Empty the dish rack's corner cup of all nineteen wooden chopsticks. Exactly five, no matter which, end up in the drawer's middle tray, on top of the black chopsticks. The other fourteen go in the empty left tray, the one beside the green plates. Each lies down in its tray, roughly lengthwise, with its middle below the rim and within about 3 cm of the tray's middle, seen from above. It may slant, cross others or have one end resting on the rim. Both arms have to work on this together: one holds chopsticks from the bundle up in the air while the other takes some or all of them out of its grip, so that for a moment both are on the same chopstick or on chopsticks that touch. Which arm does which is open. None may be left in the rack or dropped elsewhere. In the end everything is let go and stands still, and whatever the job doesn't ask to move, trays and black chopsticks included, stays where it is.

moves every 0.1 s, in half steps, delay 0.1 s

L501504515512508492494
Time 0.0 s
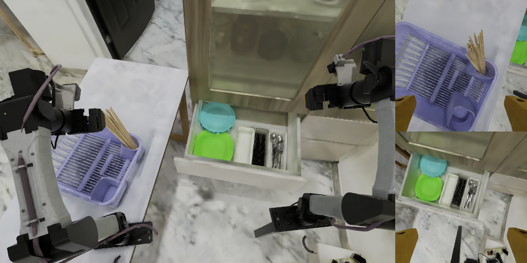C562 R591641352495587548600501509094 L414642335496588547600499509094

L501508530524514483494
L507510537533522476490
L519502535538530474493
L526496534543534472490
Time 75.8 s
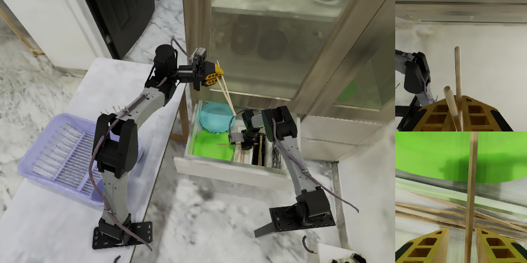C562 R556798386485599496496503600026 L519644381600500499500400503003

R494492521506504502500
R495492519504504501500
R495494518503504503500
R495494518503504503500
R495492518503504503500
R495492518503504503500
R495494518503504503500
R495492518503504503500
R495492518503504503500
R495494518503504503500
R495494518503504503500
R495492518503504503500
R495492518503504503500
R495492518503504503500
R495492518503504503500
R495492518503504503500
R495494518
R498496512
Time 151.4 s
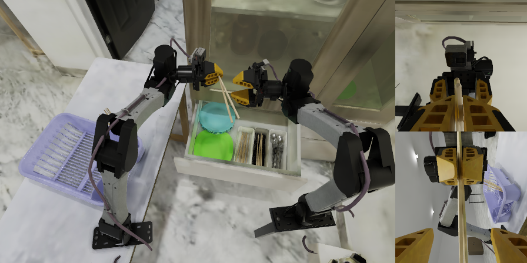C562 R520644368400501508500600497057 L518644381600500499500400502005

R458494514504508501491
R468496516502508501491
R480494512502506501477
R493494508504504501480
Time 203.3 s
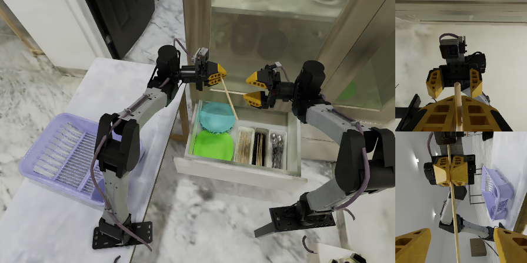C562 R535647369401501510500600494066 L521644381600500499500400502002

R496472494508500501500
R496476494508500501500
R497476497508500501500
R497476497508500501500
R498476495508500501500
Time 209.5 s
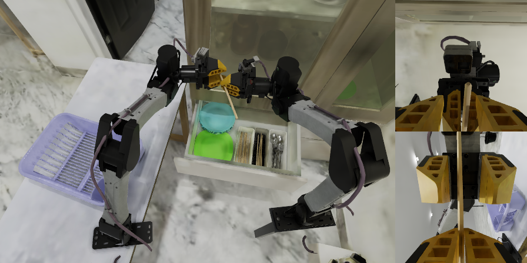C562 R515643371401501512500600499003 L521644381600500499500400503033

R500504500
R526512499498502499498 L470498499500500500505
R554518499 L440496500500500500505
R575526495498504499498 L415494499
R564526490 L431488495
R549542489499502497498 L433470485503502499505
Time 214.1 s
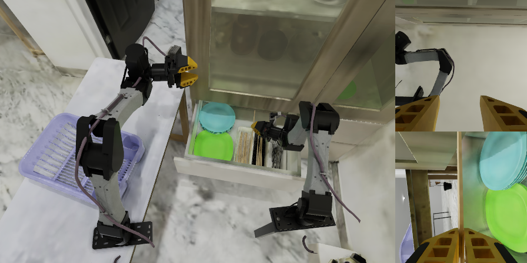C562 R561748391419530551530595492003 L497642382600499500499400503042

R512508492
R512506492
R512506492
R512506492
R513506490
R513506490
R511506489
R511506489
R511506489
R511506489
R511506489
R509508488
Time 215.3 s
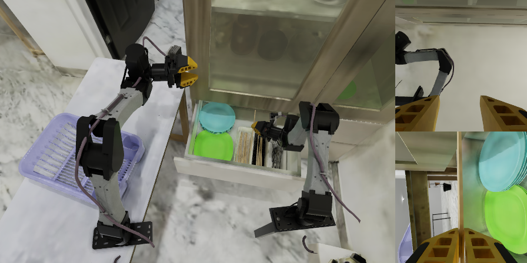C562 R562748392420529552530595493003 L498642382600499500499400503042

R505508487
R501506487
R498504489
R498502489
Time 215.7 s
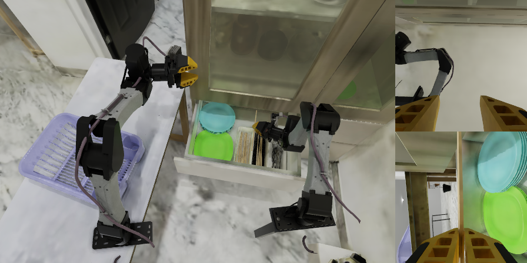C562 R563749391420530553530595493003 L498642382600499500499400503042

R498502489
R498502489
R498502489
R498502489
R498502489
R499502491
R500500496
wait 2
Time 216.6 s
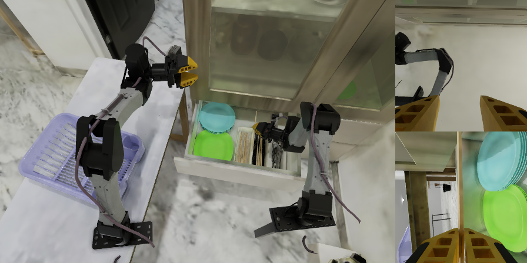C562 R563749391420530552530595492003 L498642382600499500499400503042

hold
R494530498497498497498
R492560499497498492498
R489584502496500488498
R489588511500500483498
R486586518502500479498
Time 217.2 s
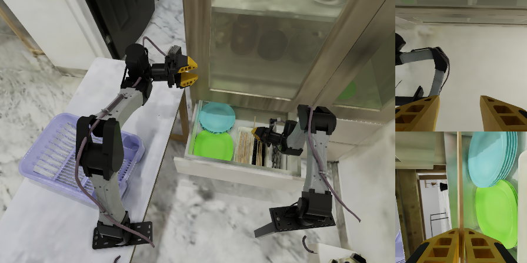C562 R563761388421535551533594488003 L498642382600499500499400503042

R481584521502500477498
R482586519502500468498
R485590516499500459498
R490564520501500464498
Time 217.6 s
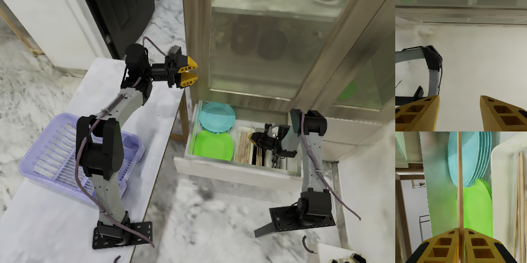C562 R560776387425546548544588484003 L498642382600499500499400503042

R495554524503500458498
R497554525503500454498
R496556522501498449498
R495556519499498446498
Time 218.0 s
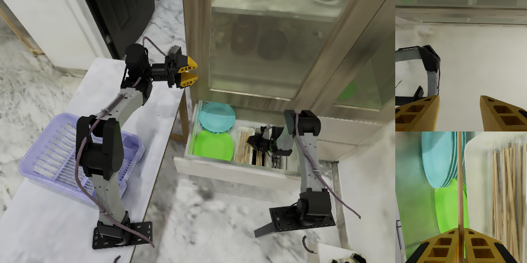C562 R559785387435562545561577482003 L498642382600499500499400503042

R499552519498500444498
R500546522499500442498
R502540522499500442498
R503534527501500442498
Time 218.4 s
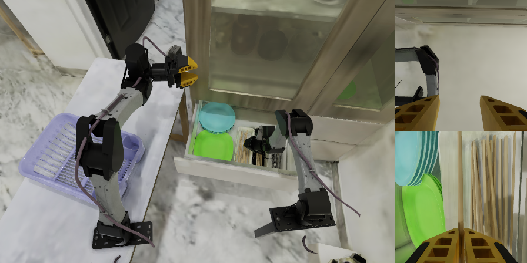C562 R558793386453579539579557480003 L498642382600499500499400503042

R506518528503502458498
R508514529503502458498
R508516524500504457498
R503510525502502462498
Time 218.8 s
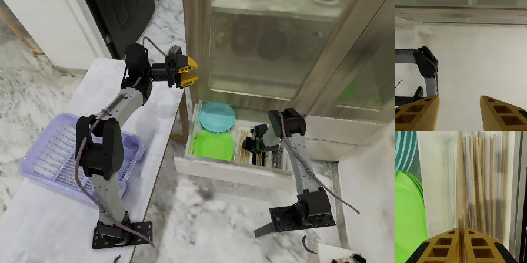C562 R559798386470589535590539479003 L498642382600499500499400503042

R501508526503500460498
R505512521500502455498
R505508521504502463498
R503508520503502460498
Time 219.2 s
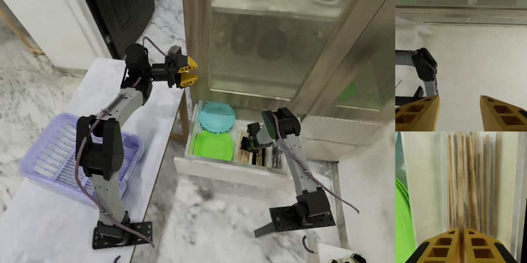C562 R559800387485593533595523480003 L498642382600499500499400503042

R507512516498502454498
R505506519502502462498
R502498522508502475498
R505494521508502486498
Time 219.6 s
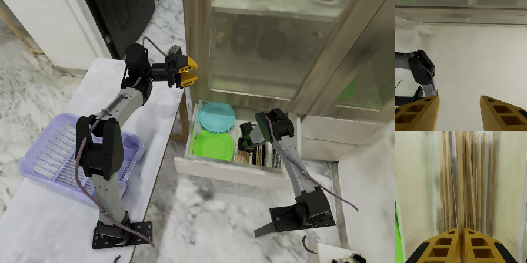C562 R559802387499595530598507480003 L498642382600499500499400503042

R504496519506502490498
R500496517505502493498
R498496516505502493498
R496496516505502493498
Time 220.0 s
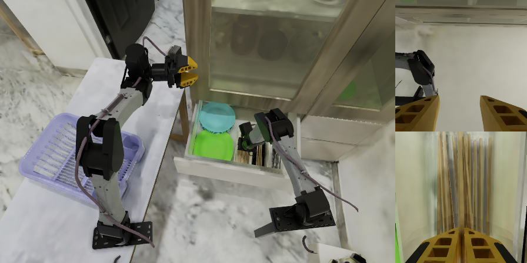C562 R560801387501595530598505480003 L498642382600499500499400503042

R498496516505502493498
R496496516505502493498
R496496516504502495498
R496496516504502495498
R496496516504502495498
R496496516504502495498
R496496516504502495498
R496496511
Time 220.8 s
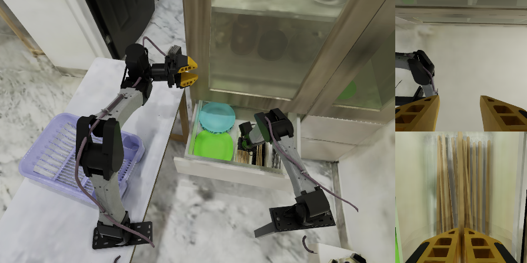C562 R560801388502595531598504480003 L498642382600499500499400503042

R496498505
hold
hold
hold
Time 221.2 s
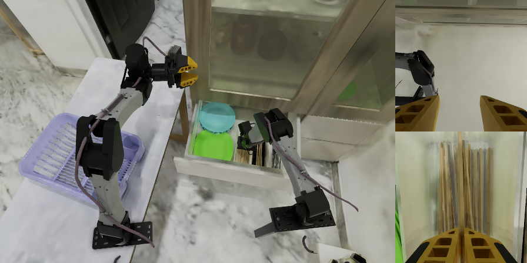C562 R560801389504595532598503480003 L498642382600499500499400503042

hold
hold
hold
hold
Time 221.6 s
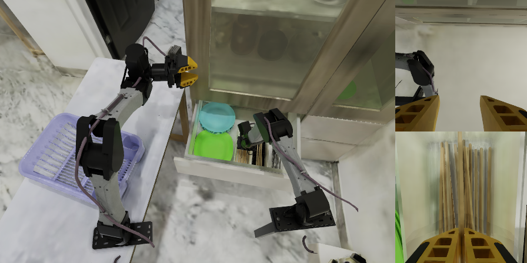C562 R560801389504595532598503480003 L498642382600499500499400503042

hold
R500500500500500500514
R500500500500500500510
R500500500500500500506
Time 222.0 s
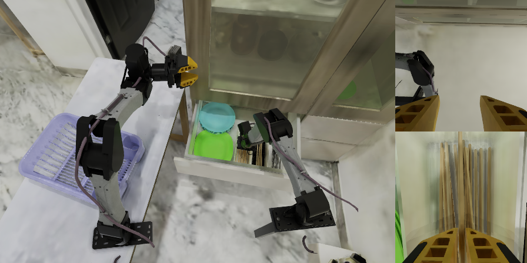C562 R560801389504595532598503479014 L498642382600499500499400503042

hold
hold
hold
hold
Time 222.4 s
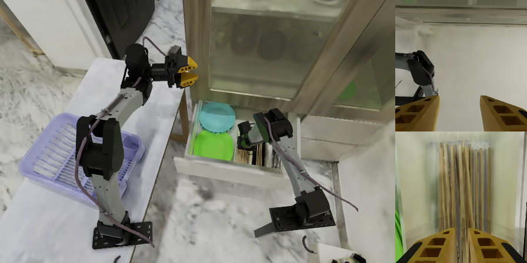C562 R560801389504595532598503479013 L498642382600499500499400503042

R495484513504498501500
R492468525506498502500
R492440525506500502500
R491410524506498502500
R492382527507498503500
R490368531509500504500
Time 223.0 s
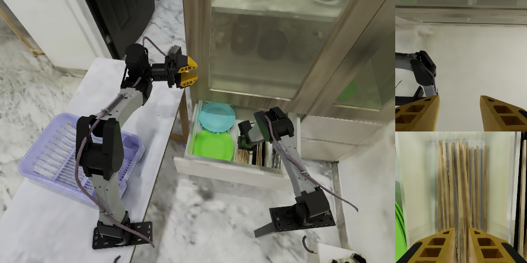C562 R560795388504595531598502479013 L498642382600499500499400503042

R503366503502498505516
R517368468495498507516
R529372441487498510529
R535374432484498513522
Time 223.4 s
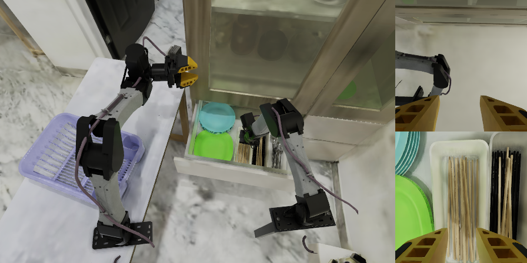C562 R561776383503596527598502479040 L498642382600499500499400503042

R542374430483498515530
R541376428485496518521
R523412457492494514510
R508448484500494511500
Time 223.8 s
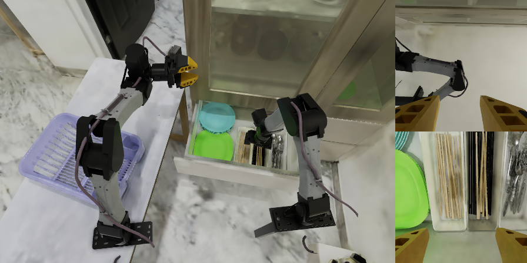C562 R568759372499599516597504477070 L498642382600499500499400503042

R500476496503494508500
R502484490500494506500
R502482494502496505500
R503482497502496505500
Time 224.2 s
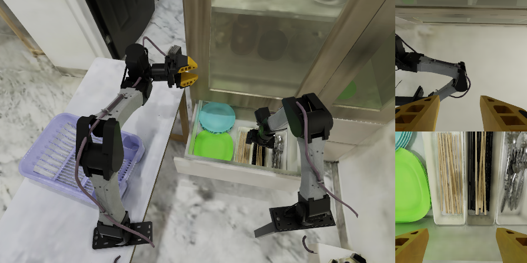C562 R568758371498599516597506478070 L498642382600499500499400503042

R503482497502496505500
R503482497502496505500
R503482497502498505500
R503482497
R503482497
R503482497
R505482498
R504482500
R502484505
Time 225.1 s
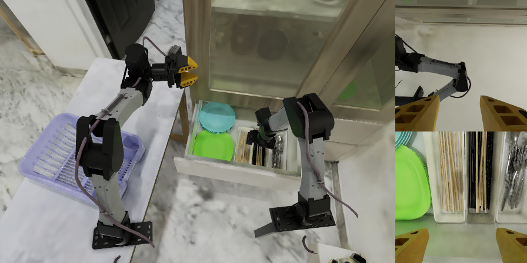C562 R568757371497599516597507478070 L498642382600499500499400503042

R501488503
R502490501
R502490501
R502490501
R501490503
R501490503
R503492503
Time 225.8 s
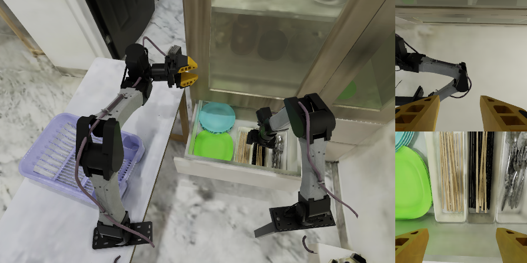C562 R568757371496599516597507479071 L498642382600499500499400503042

R503494503
R501494503
R501494503
R501494503
R490520513503498497483
R477544525505496493483
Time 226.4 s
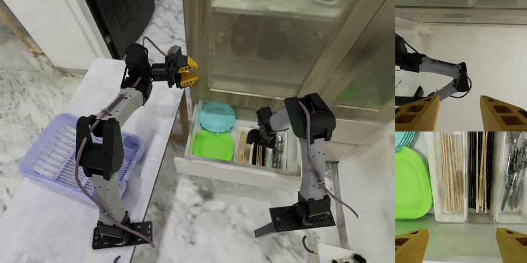C562 R568757371496599517597508479062 L498642382600499500499400503042

R471562532505496493492
R466584527502496490483
R466590526502498488483
R473580526504500489492
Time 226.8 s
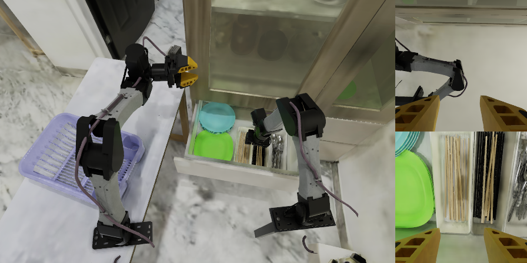C562 R563766376498598519598506483038 L498642382600499500499400503042

R479578522504502491488
R485576518504502491488
R489574513503504493494
R492556505501504492500
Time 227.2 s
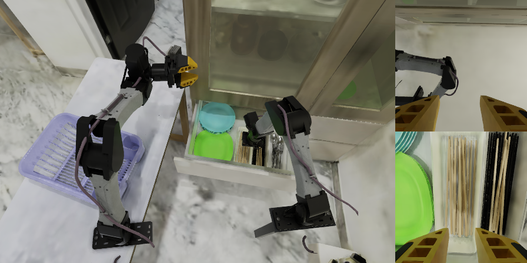C562 R560777379500598521599503484026 L498642382600499500499400503042

R492548503500502494489
R493544508502502494489
R492546505502502494495
R494546500
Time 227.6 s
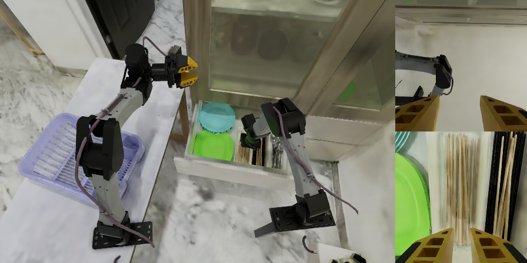C562 R560781380502598521599502484015 L498642382600499500499400503042

R493542497
R494538500
R493538502
R493538502
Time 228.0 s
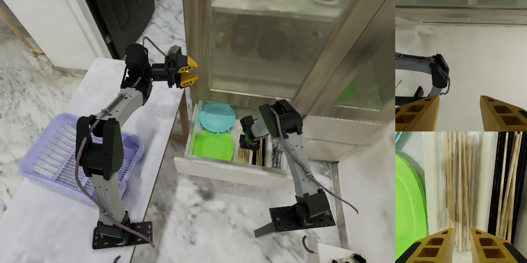C562 R560784380502598521599501484015 L498642382600499500499400503042

R494534500
R494528498
R494524498
R494524498
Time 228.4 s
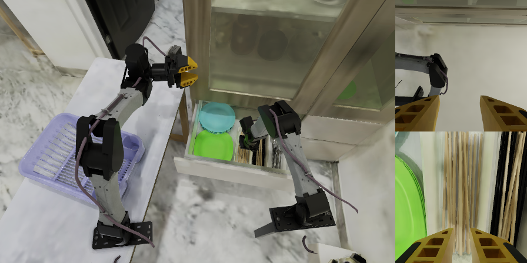C562 R559786381502598521599501484015 L498642382600499500499400503042

R495524496
R497518492
R499514497
R499512497
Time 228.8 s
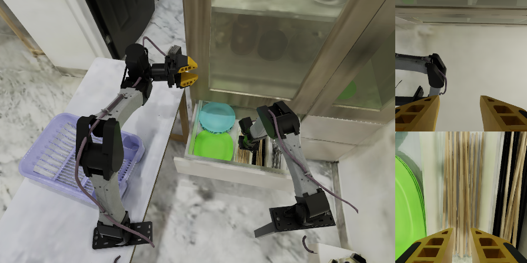C562 R559787381503598522599501483015 L498642382600499500499400503042

R499512497
R499514497
R499512497
R499512497
R499512497
R499512497
R499512497
R499512497
R499508497
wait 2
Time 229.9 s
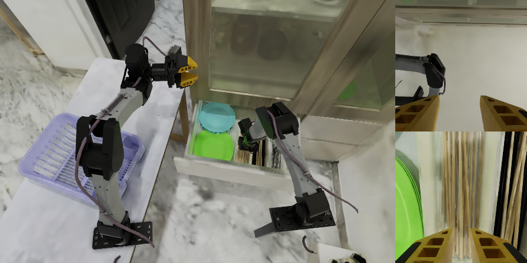C562 R559789380504598521599500483015 L498642382600499500499400503042

hold
R494524487491500501500
R492542476484500502500
R493540469484500502500
R493540467483500504500
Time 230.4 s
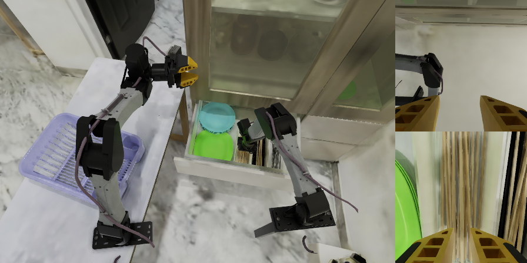C562 R559793378505598517598498483015 L498642382600499500499400503042

R490536475485500505500
R488532480487500506500
R489526479489500506500
R491522484492500505500
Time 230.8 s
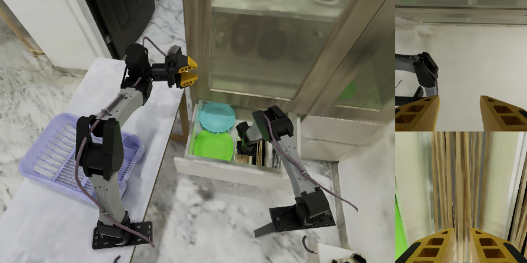C562 R558799375504599511598498482015 L498642382600499500499400503042

R492520488494500504500
R494518489494498504500
R494514489494498504500
R495514490494498504500
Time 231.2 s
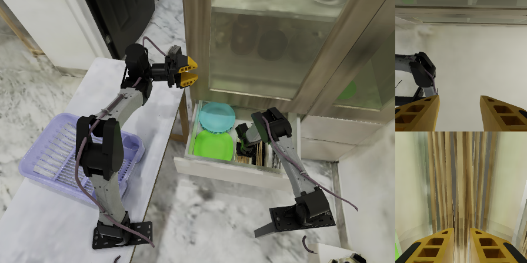C562 R558802375503599510598498482015 L498642382600499500499400503042

R495516490
R495518490
R496514488
R498508489
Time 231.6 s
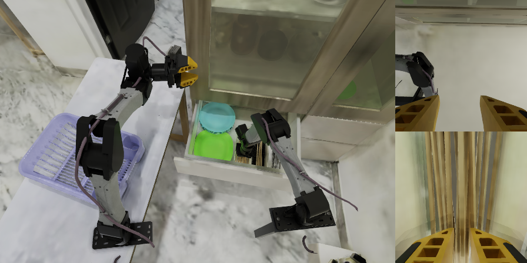C562 R558804375503599510598499482015 L498642382600499500499400503042

R497502492
R497502492
R497502492
R497502492
R497502492
R497502492
R497502490
R497502490
R497502490
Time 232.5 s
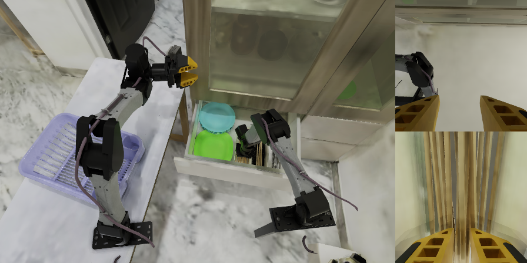C562 R557804375503599510598499482015 L498642382600499500499400503042

R499502491
R499502491
R499502491
R499502491
R499502491
R500502494
R500502494
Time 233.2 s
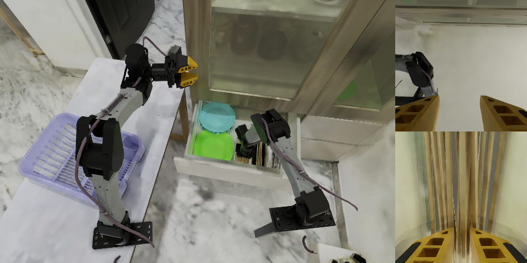C562 R557804374502600509598500483015 L498642382600499500499400503042

R501500496
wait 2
R503502497500500500495
R503502497500500500495
R503502497500500500488
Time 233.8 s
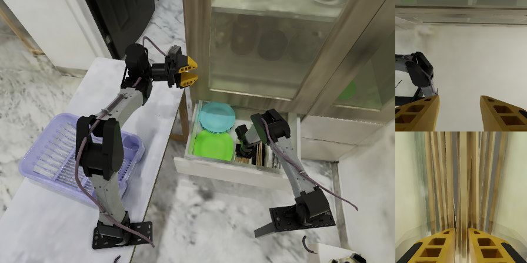C562 R557804374502600509598500483010 L498642382600499500499400503042

R503502497500500500490
R503502497
R503502497
R503502497
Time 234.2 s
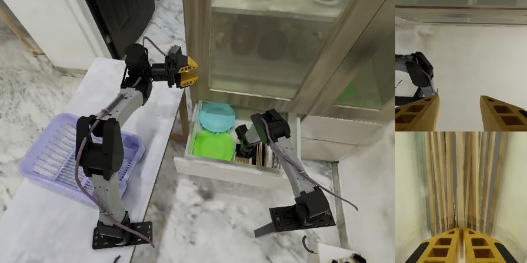C562 R557804374502600509598500483003 L498642382600499500499400503042

R504488495
R504472495
R502458494
R501444503
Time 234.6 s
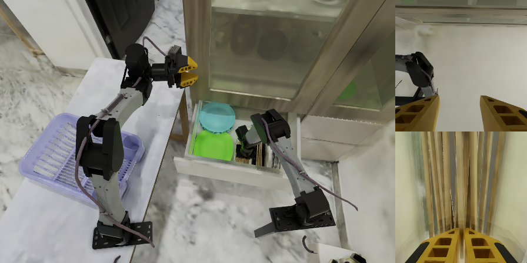C562 R558804371502600507598499483003 L498642382600499500499400503042

R495446519
R490452531506500502498
R491462529
R494466526
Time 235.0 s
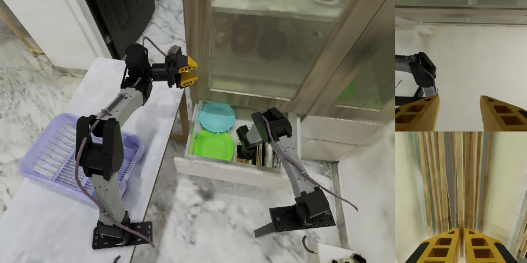C562 R558802370502600506598499483003 L498642382600499500499400503042

R494466528
R494466528506500500498
R492466527506500500498
R494466528506500500498
R494466528506500502498
R494466528506500500498
R494466528506500500498
R494466528506500502498
R494466528506500500498
R494466528506500500498
R494466528506500500498
R494466528506500500498
R494466528506500500498
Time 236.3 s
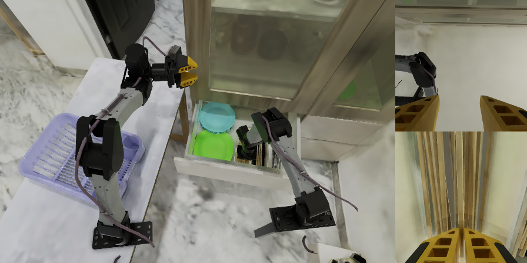C562 R558801370503600505598498483003 L498642382600499500499400503042

R494470528506500500498
R497480518
R500494504
R503500497
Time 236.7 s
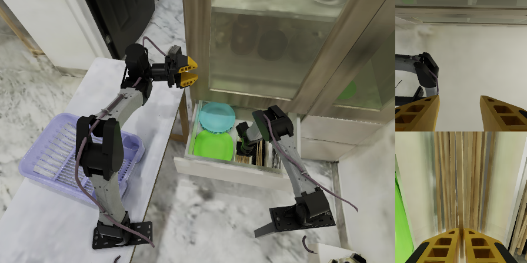C562 R557797374502600509598500483003 L498642382600499500499400503042

R503500497
R503502497
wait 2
R504480495484502502498
R505458491468504505498
R497440507466504510498
R491428529469506518498
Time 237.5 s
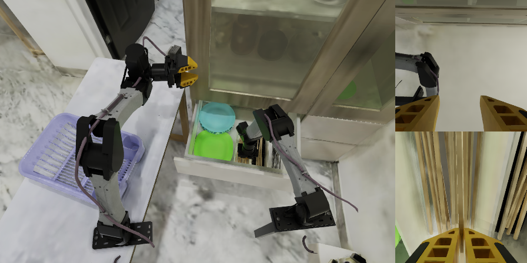C562 R560793368505599489598493482003 L498642382600499500499400503042

R492436525469506520498
R496444522469508520498
R500454517471508521498
R504466506467510519498
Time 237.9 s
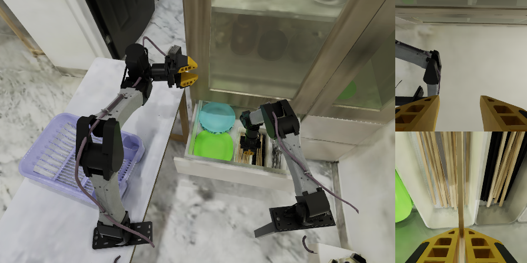C562 R560780369498594467598495479003 L498642382600499500499400503042

R505492491469508518498
R505516482473508515498
R504526474473506513498
R504526474476506512498
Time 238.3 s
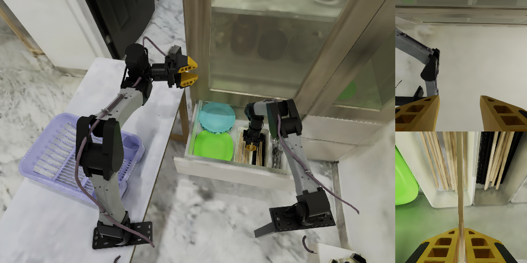C562 R562775368491587452597497476003 L498642382600499500499400503042

R501524486485506511498
R501524492493504508498
R499524491495504507498
R500524489496504505498
